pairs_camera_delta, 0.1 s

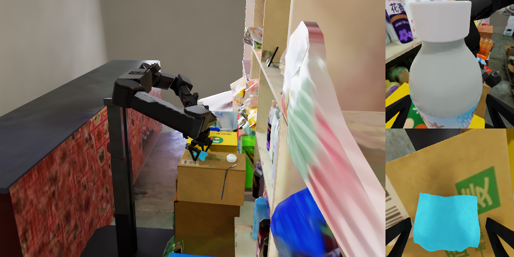R 35 139 1839, -8 92 39, 50 -30 82, 99. L 37 -57 1934, 31 55 -78, -95 12 -30, 99. Camera 964, 0 -94 -34

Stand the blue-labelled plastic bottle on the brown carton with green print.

R: position x=-2 y=+1 z=+0 rotation rx=-0.4 ry=-0.5 rz=-0.1 | L: position x=+2 y=+3 z=-2 rotation rx=+0.2 ry=-0.2 rz=-0.1 grip=-1
